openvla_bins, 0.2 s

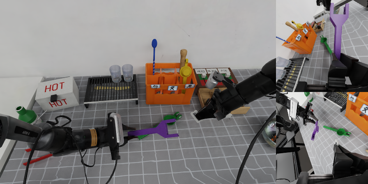R 194 71 513, -63 52 57, 48 -32 82, 3. L -18 140 558, 82 6 58, 12 96 -26, 18. Camera 589, -3 -66 -75

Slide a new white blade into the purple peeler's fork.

118 133 116 118 129 152 0 128 128 128 128 128 128 0
